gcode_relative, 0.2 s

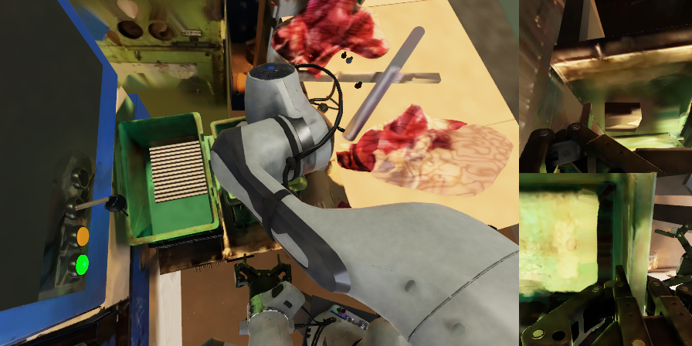R 302 -510 224, -20 33 -92, -46 80 39, 13. L 268 -375 80, 16 -61 -77, 97 26 -1, 88. Camera 347 -365 857, -1 -30 -95, -96 -28 10

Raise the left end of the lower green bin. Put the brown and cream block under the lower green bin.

T1 G91 G1 X-5.1 Y8.3 Z-10.3 A-2.1 B-1.4 C0.0 S0.0
T2 G91 G1 X-0.2 Y-0.6 Z0.5
